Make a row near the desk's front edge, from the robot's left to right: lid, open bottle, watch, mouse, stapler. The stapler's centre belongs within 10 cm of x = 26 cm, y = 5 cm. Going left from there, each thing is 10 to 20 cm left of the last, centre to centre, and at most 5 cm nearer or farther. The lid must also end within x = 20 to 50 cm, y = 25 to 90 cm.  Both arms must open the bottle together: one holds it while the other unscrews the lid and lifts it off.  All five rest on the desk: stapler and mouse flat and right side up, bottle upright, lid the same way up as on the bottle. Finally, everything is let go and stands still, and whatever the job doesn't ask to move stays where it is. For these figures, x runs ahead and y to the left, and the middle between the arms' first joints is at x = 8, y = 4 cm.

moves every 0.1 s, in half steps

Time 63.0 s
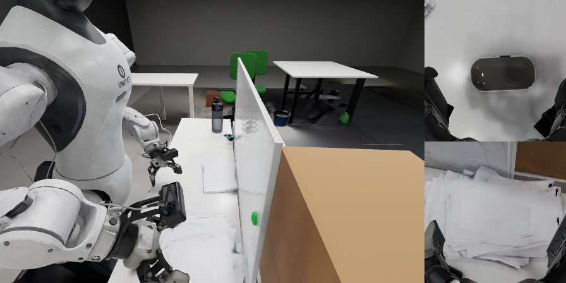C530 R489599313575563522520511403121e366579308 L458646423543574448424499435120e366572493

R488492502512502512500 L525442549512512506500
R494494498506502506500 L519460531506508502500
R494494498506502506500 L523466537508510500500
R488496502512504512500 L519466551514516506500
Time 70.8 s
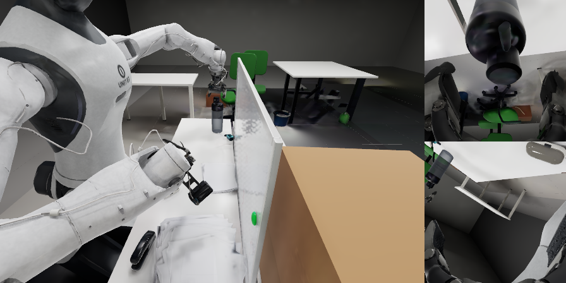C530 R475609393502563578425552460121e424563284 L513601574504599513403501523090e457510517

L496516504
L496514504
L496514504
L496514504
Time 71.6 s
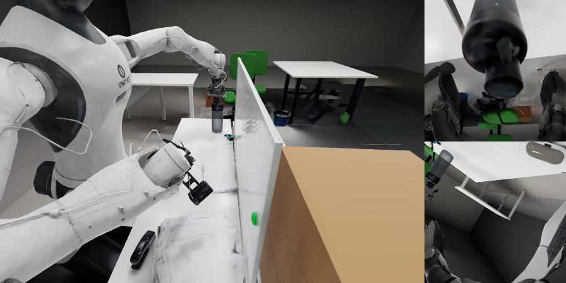C530 R475609393502563578425552460121e424563284 L513605575504599513403501523090e457512517

L498500504
hold
hold
hold
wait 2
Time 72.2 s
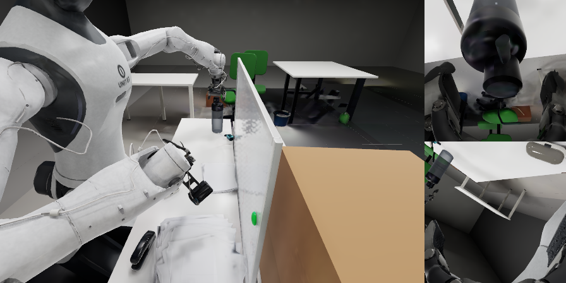C530 R475609393502563578425552460121e424563284 L513605575504599513403501523090e457513517

L498500500500500500460
L498500500500500500460
L500500500500500500460
L502500500500500500464
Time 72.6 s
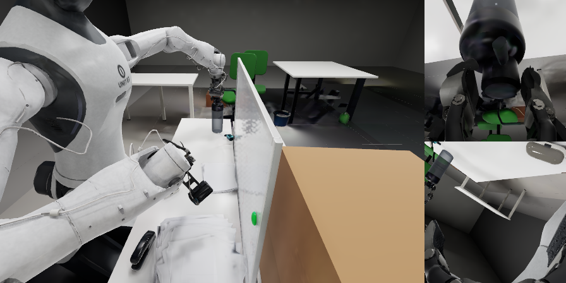C530 R475609393502563578425552460121e424563284 L512606575504599513403501522045e457512517

L500500500500500500476
L500500500500500500479
L500500500500500500479
L500500500500500500479
R499506528504504508500 L492486484
R498510558509508518500 L485472470
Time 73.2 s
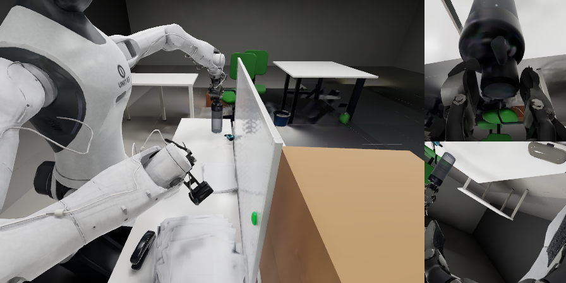C530 R475609396501562579422549463121e425565286 L511605573503599513403500523043e456509518

R494510566511506518500 L487466468
R494510560510506516500e531516527 L489472458
R494510560510506516500e535512527 L480480443500498498490
R494512560508504516500 L472484433
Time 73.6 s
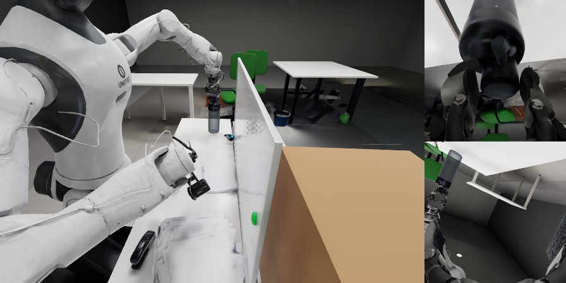C530 R475612408498556583414541470121e431570292 L506601563502599514402499522043e449497519

R497508544506504510500 L485486452498498498490
R495508546508504510500 L485486452
R492510556510506516500e521516531 L478488445500496498490
R488512564509508518500e523520535 L472492433
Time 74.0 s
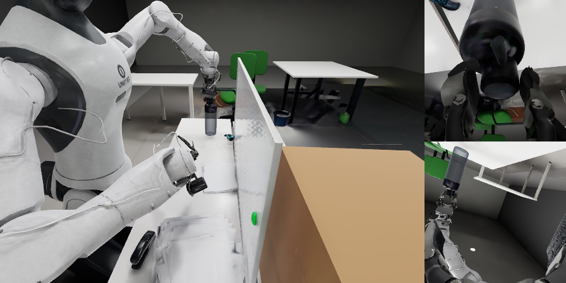C530 R474614418497551586409534477121e434574298 L500600552502599513402500519043e442490519

R493510542506504510500 L485492452500498498490e490466484
R493508546508504510500 L483492456e497464476
R494510556510508514500 L477490451504498500490
R488512566510508516500 L472492437500496500490
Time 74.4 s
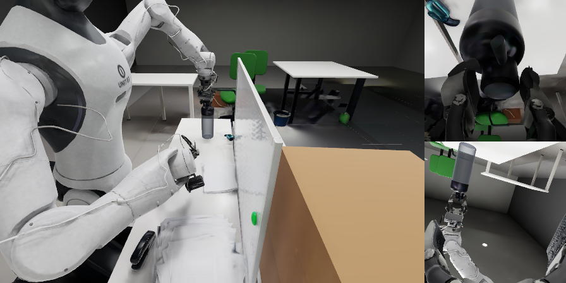C530 R474616428498546589405527483121e436579305 L495601541502599513401500516043e440483516

R491510546506504512500 L483492454
R489508546508504512500 L483490456502498498490e497470476
R492510556510510514500 L477490449e499464470
R486512566512510516500 L472492437500498500490
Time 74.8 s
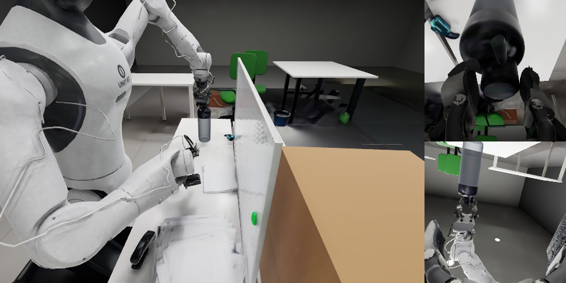C530 R473618438499540591402519491121e436584313 L490600530502599513401500514043e438478513

R489510546508506510500 L481494455
R491510546508506510500 L483494458502498500490
R492512556510510512500 L479492449
R486514564512510514500 L474494433500498498490
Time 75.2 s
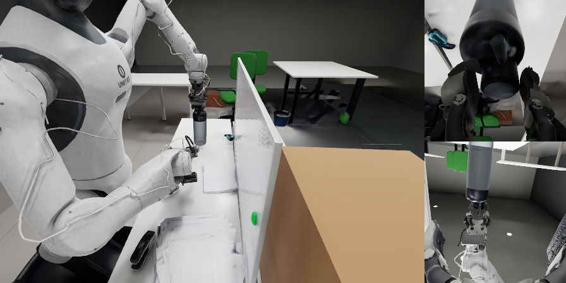C530 R472621448502535594401511498121e434588321 L484600519501599513401499511043e436474510

R489510546508506510500 L485494452
R491512544508506510500 L485492456
R494512554510510512500e475526551 L481492447502498498490
R490516562512512512500e468528559 L474494433
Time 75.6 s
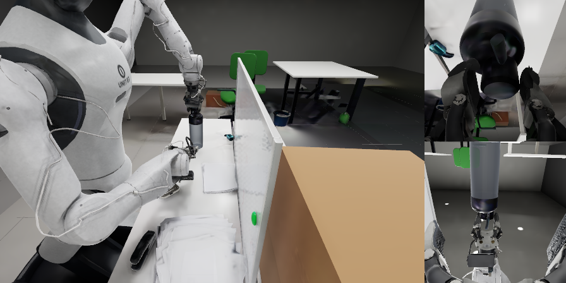C530 R471624458506530595400504505121e432592329 L479600508501599513400500509043e435471507

R493508546510510510500 L483496454
R497510540504504504500 L483498456502500498490
R503508544 L482498445502496498490
R501510552 L472500433
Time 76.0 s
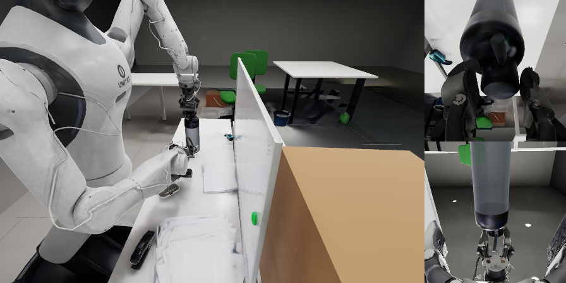C530 R471627467508527596400500508121e430594338 L474600497501599513400500506043e436469504

R499506536 L479502453e504500496
R501506538 L483514460e516510502
R503510546 L481526453502498498490
R501506548 L477528449
